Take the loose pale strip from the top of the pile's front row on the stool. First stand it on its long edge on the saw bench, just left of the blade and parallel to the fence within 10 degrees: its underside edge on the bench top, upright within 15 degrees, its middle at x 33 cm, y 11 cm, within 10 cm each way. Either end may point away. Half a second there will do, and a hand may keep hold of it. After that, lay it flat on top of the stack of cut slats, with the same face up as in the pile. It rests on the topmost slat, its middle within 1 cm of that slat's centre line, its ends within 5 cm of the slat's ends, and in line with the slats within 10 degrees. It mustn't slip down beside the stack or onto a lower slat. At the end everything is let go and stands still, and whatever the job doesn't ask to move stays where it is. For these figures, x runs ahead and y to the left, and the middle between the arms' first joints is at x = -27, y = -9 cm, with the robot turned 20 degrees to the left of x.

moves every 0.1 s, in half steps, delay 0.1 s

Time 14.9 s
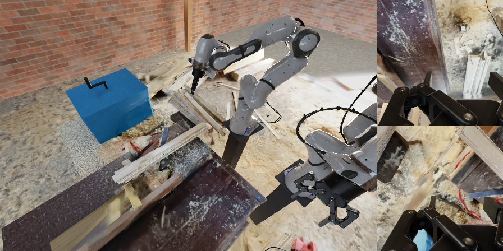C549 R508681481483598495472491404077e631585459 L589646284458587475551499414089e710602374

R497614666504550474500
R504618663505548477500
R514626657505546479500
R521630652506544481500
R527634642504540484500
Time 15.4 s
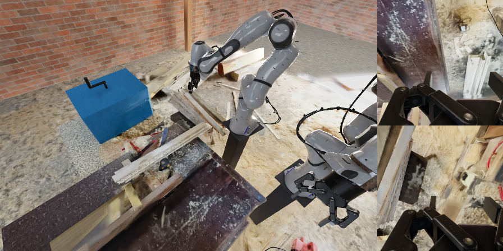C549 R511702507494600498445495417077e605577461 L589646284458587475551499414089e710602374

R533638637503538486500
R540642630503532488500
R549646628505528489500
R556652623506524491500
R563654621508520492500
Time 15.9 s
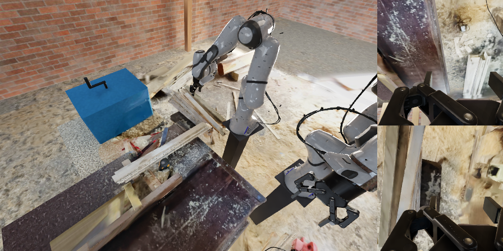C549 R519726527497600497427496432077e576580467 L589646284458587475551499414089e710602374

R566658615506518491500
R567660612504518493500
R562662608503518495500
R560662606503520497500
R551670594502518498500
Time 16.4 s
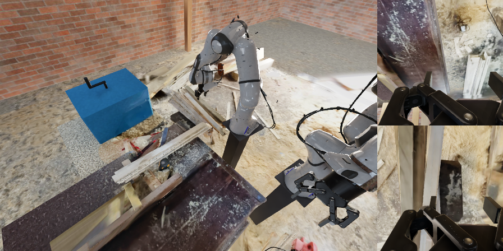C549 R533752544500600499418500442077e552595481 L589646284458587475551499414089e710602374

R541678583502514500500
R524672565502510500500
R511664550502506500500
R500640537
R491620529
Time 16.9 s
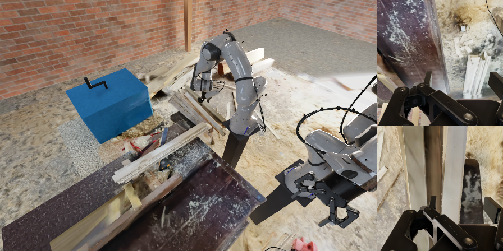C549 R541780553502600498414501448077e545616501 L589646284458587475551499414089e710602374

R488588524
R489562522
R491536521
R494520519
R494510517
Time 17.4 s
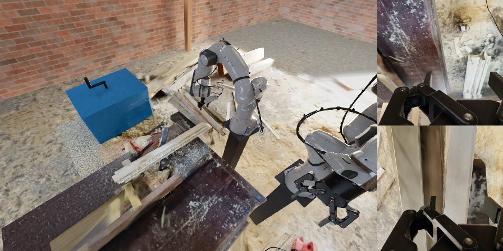C549 R540791553502600498414501448077e544627507 L589646284458587475551499414089e710602374

R496506516
R496504516
R497504514
R497506512
R500506508
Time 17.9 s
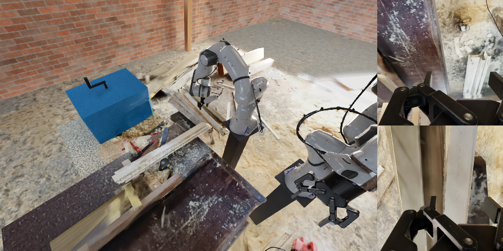C549 R539792555501600500414500448077e544628508 L589646284458587475551499414089e710602374

R501504504
hold
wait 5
R498508498
R497516495
R495532495
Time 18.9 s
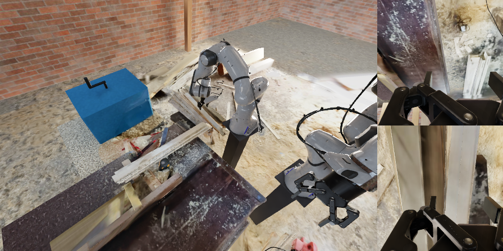C549 R539793555500600500414500448077e545630509 L589646284458587475551499414089e710602374

R495546495
R497554497
R498560500
R499554504
R499548506
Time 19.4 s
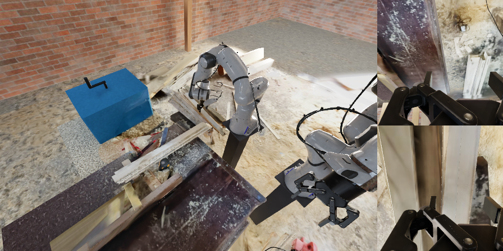C549 R539801554501600500414501448077e544635511 L589646284458587475551499414089e710602374

R499536506
R498526508
R499516506
R499508506
R497504503500500502460
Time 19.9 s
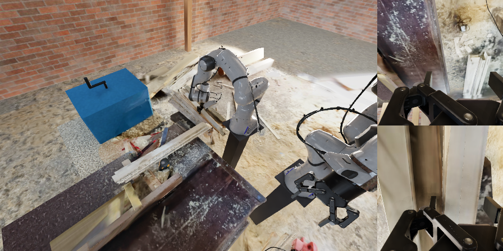C549 R539805554501600500414501449077e544640512 L589646284458587475551499414089e710602374

R497502503500500502460
R499502504500500502460
R500502502500500500460
R500502500500500500460
R500502500500500500460
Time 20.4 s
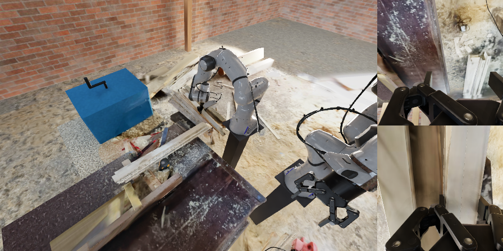C549 R538805554500600500414500449053e545640513 L589646284458587475551499414089e710602374

R500502500500500500460
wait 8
R500492500
R500482500
R500458500
R500434500
R500394500
R503360497498498500490
R503326488498486500490
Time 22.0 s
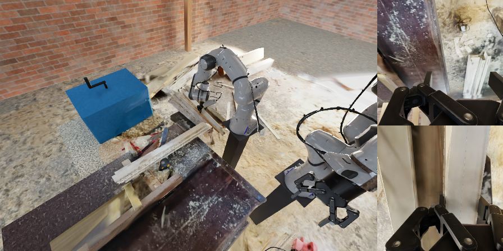C549 R538799557500600502414501449053e545634510 L589646284458587475551499414089e710602374

R501304478494476499490
R501312469494460499490
R503326462492452498490
R506346456492446498490
R510360455493442496490
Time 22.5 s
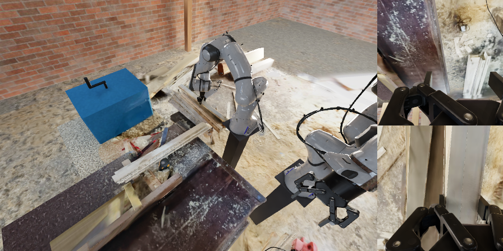C549 R535773560499600503428502430053e547614501 L589646284458587475551499414089e710602374

R510368457493442496490
R507370459493442496490
R505370458492442498490
R505370458492442498490
R507370459492442498490
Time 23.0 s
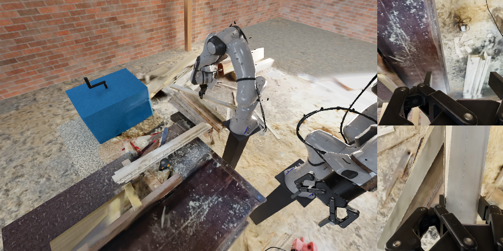C549 R535754560500600503459503409053e554599491 L589646284458587475551499414089e710602374

R507370459492442498490
R508380457492446498490
R508388457492452500490
R508406455492460500490
R510420455492466498490
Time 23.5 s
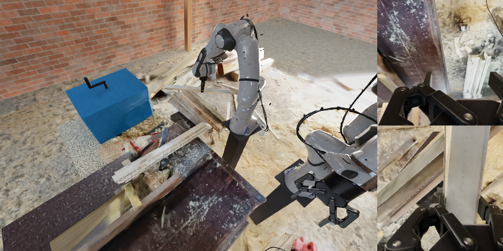C549 R533736560500600503491503400053e563589483 L589646284458587475551499414089e710602374

R512438458492476498490
R511452459494482499490
R513466460494490499490
R513474462494494499490
R513480462492496498490
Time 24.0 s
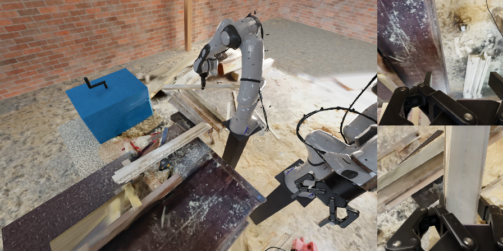C549 R533730559499600503502503400053e567585480 L589646284458587475551499414089e710602374

R512480464492498498490
R512480464492498498490
R512480466494500499490
R509480471
R505484479
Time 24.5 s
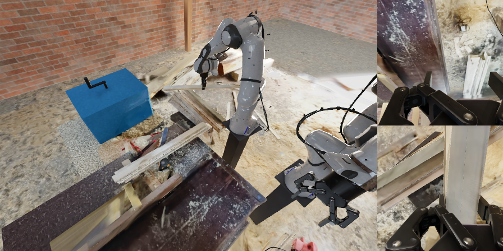C549 R535729556500600501504501400053e569584478 L589646284458587475551499414089e710602374

R503488488
R501496496
hold
R499504504
R497506505
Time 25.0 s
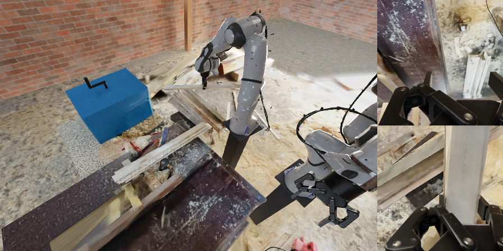C549 R535727554499600500503500400053e571583476 L589646284458587475551499414089e710602374

R497506505
R499506506
R499506506
R499506506
R499504506
R499504506
R496502507
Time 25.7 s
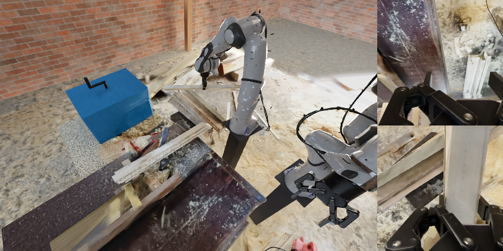C549 R535728554500600500503500400053e571583477 L589646284458587475551499414089e710602374

R496502507
R497500505
hold
hold
hold
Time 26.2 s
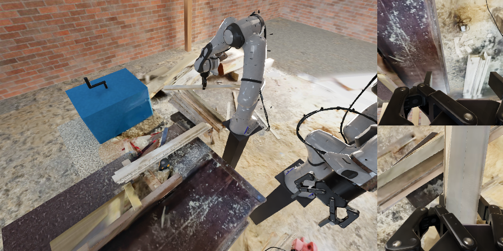C549 R535728555500600500503500400053e571583477 L589646284458587475551499414089e710602374

hold
R498488489500494500490
R498478481500488500490
R496456464500478500490
R495436450498470502490
R497410423498460502490
R499390403495452503490
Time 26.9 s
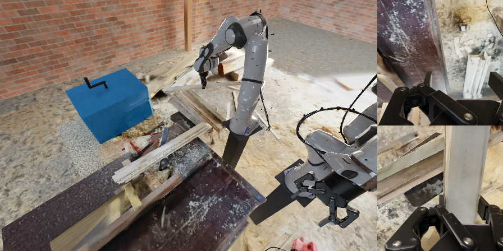C549 R533723552502600502516501401053e576581473 L589646284458587475551499414089e710602374

R492378373493446503490
R485372349491442504490
R470384327489448504490
R460400315487452501490
R451424308486462499490
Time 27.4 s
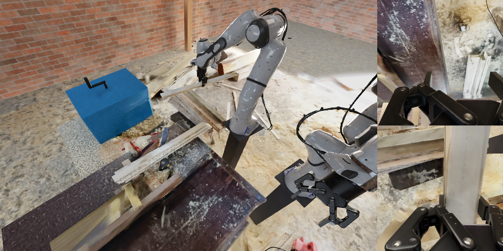C549 R526703530503600499545497411053e593576460 L589646284458587475551499414089e710602374

R447442310485472495490
R442458313485482493490
R435468315483488492490
R431474314481492492490
R431476318479494491490
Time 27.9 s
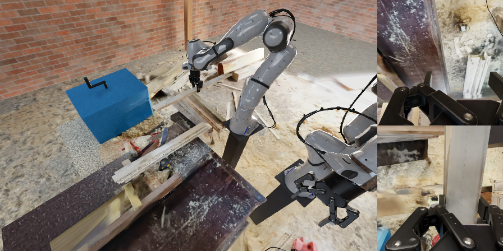C549 R513695497508599493557490418053e602575452 L589646284458587475551499414089e710602374

R430474320479494491490 L486504507502500498500
R427474324478494489490 L472506516506500499500
R427478324476496486490 L449510527511500498490
R427482324477496484490 L428514539515500499490
R430488322475496482490 L407514549519498498486
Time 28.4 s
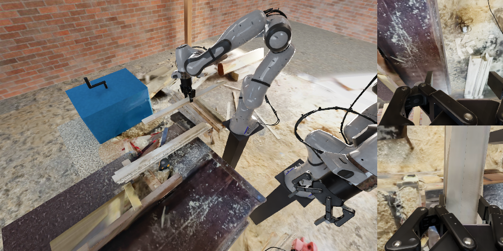C549 R499691464513598484559479422053e596575451 L585648287458588477550502414079e708600372

R430492320476496480490 L392514553521498497495
R433494317474496478490 L376516560526496494490
R435496317472496477490 L363518563528496494495
R438498314470496477490 L344522571532496493488
R442498314469496474490 L331526576535498491493
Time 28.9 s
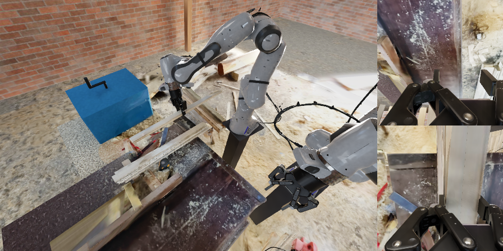C549 R488690431523593472559464427053e581576449 L567652298459591490551513415067e697589362

R446500311467498474490 L322530581537498492488
R449502310467498472490 L315532583537496490494
R451506308465498472490 L313534583537496490490
R456506307466498470490 L311532584537496490494
R458510306464498469490 L311532584537496492500
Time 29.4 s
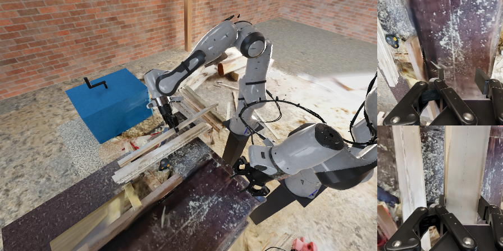C549 R480693397535583458553445436053e561583444 L538658314463592510551529419049e673577348

R462510305462498469490 L311532584537496492500
R465512303460500468490 L313534585537496492500
R465510303460500466490 L312538587537496492500
R467508320464500469490 L324556587532496493500
R468504335465498472490 L334572589528498492500
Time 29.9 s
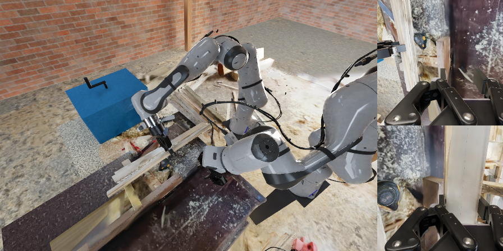C549 R475697362548567443542426448053e543595438 L508665330466589529553544428049e643577340

R471498364470498477490 L358590585522498493500
R473492385474500480490 L374598578517498496500
R478486415477500483490 L397600565513496499500
R484480435481500485490 L415596557508496500500
R489476459486500491490 L432584548506496501500
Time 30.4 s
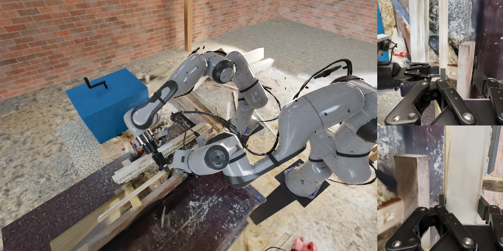C549 R471701343554555436535417457053e532607432 L490684344469587537555549432049e620584337

R492474473488500491490 L441574544
R496472481489500493490 L451558536
R500470484491500494490 L456548531
R502472484491500494490 L462534524
R504474484491500494490 L467524519
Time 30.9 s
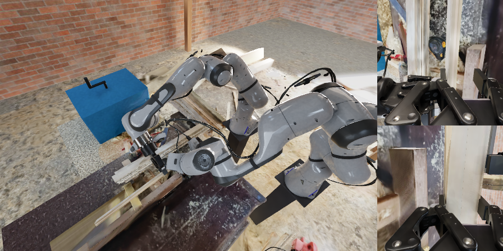C549 R470700341554553435534415459053e530610432 L484697350469587538556549433049e610590337

R503480488493500494490 L472512514
R502488492 L477502511
R501496496 L482496508
L482494508
L484496509
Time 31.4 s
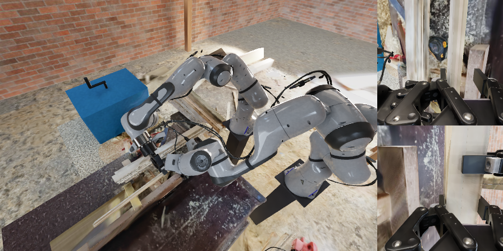C549 R470698340556550434532413461053e529610432 L482699351469587538556549434049e608592337

L486498507
L490500506
L495502503
hold
hold
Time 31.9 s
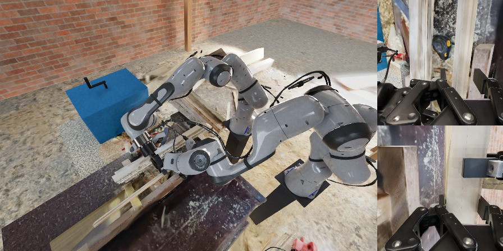C549 R470698340556550434531413461053e529611432 L480699352468586538556550434049e607592337

hold
hold
hold
L502498498500502500460
L502498498500500500460
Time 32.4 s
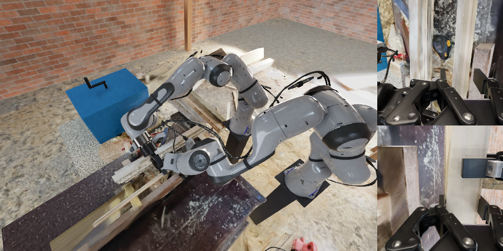C549 R470698340556550434531413461053e529611432 L480699352468586538555550434046e607593337

L502498498500500500460
L502498498500500498465
L502498498500500498475
L502500498500500498485
L502500498500500498486
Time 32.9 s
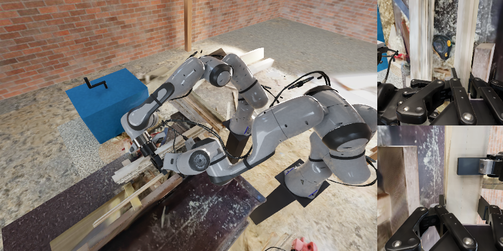C549 R470698340556550434531413461053e529611432 L480699352467586539555550434015e607593337

L503500497500500498486
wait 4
R500498502500500502524
R500500502500500502524
R500500502500500502524
R500500502500500502517
R502504502500500500508 L497496503
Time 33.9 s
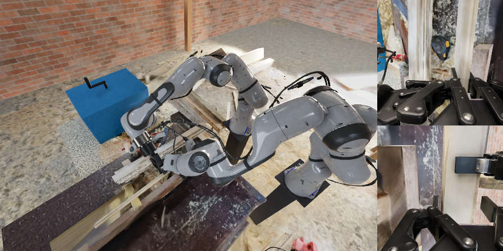C549 R470697339555550434532413461078e529610432 L481700351469587539556550434015e607593337

R502506502 L497494505
R502506502 L497494505
R502506502 L497494505
R502506502 L497494505
R502506502 L499496506
R502506502 L499498504
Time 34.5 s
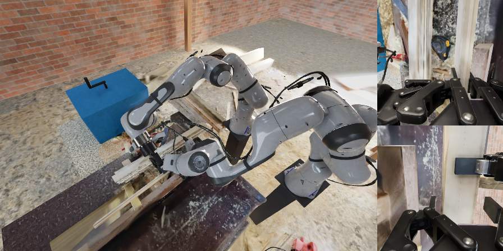C549 R471697339556550434531413461078e530610432 L480699351468586539556550434015e607593337

R500504502
L508506492496498499490
L514512483495498497490
L523520470491498494490
L534528460488498491490
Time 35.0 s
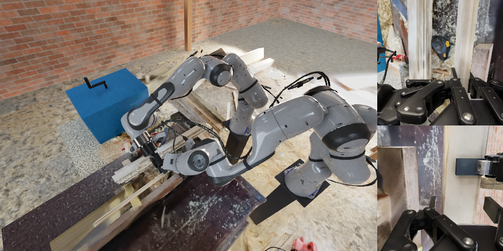C549 R471698340556550434531413461078e530610432 L481700351469587538556549433015e607593337

L544538449484498488490
L554542443483498486490
L561550438479498483490
L568554435478500481490
L568570437475500476490
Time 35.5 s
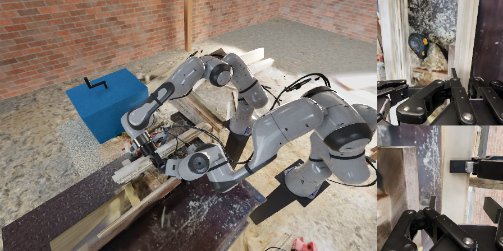C549 R471698340556550434531413461078e530610432 L488708340477593527559536428015e606593337

L567584441471498473490
L553594457469498473490
L538604470469498473490
L524600483473500475490
L513596487476500478490
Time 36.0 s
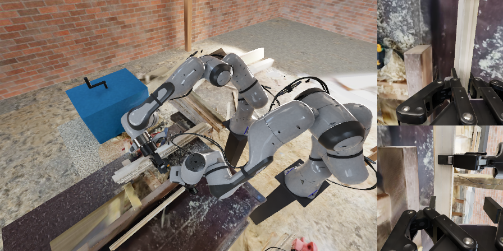C549 R471698340556550434531413461078e530610432 L498723332492599509563512423015e603596339

L503582488483500484490
L497572487489498487490
L494558488492498492490
L496548489495498495490
L496534491
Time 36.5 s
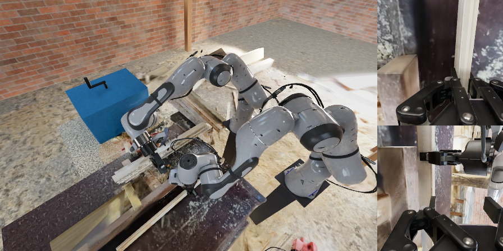C549 R471698340556550434531413461078e529610432 L499736332499600501564501423015e596603342

L495526493
L495518493
L497516493
L497514493
L499512494
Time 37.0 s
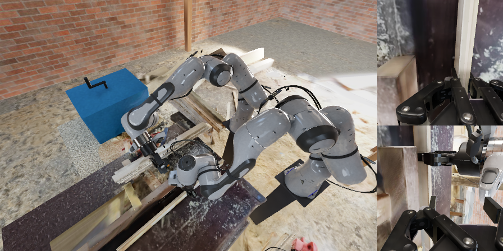C549 R471698340556550434531413461078e529610432 L498738331500600501564501423015e595605342

L499512494
L499512494
L499512494
L499512496
L501512496
L501512496
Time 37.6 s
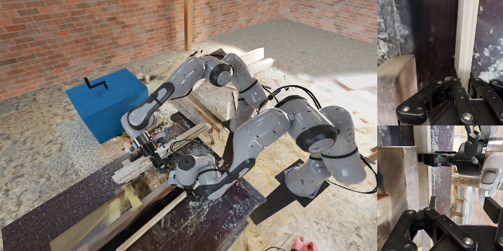C549 R470698340556550434532413461078e529610432 L498738331500600500564500423015e595604343

L501512496
L501512496
L501512496
L501512496
L501512496
L501512496
L501512496
L503512497
L503512497
L503512497
L503512497
L503512497
L502512498
L503512497
L503512497
L503500497
L503486497
L500462498502500500490
L500438500503500503490
L495404511514502511490
L495372521525502518490
L489348539537502527490
L488336551544506531490
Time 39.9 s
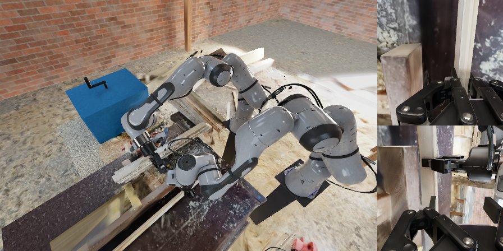C549 R470698340556550434532413461078e529610432 L493728331492600506566510425015e598601341

L480346569544506533490
L471360584540508532490
L467386593535508528490
L463406592529508527490
L464422578523506524490
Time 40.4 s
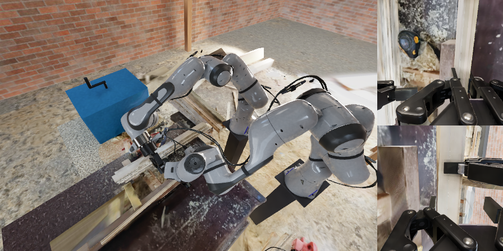C549 R470698340556550434532413461078e529610432 L485707344476593529562537431015e605595337

L465430562520506521490
L474440543514506518490
L481448530511506515490
L489456520508506512490
L495462513506506510490
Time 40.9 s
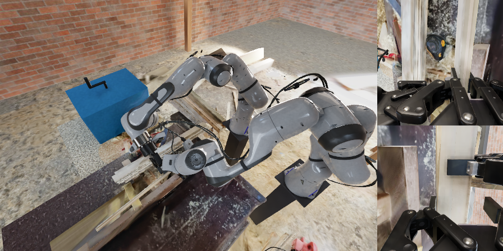C549 R470698340556550434532413461078e529610432 L480702351470589536559546434015e605594337

L495466511506506510490
L498468510504506509490
L498468510505506507490
L498468510505506507490
L500472508503504507490
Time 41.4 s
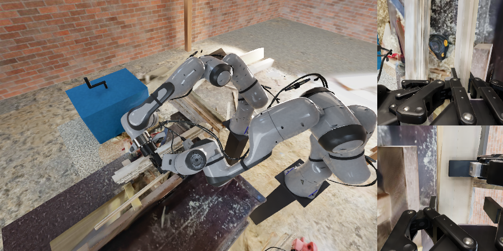C549 R470698340556550434532413461078e529610432 L479701352469588537557548434015e605594337

L505478505
L507484504
L510494502
L512502501
L511506498
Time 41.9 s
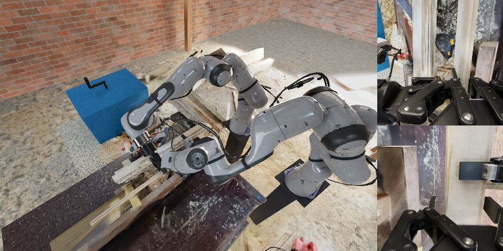C549 R470698340556550434532413461078e529610432 L479697353468586538555550433015e606593337

L507506497
L502502498
hold
hold
hold
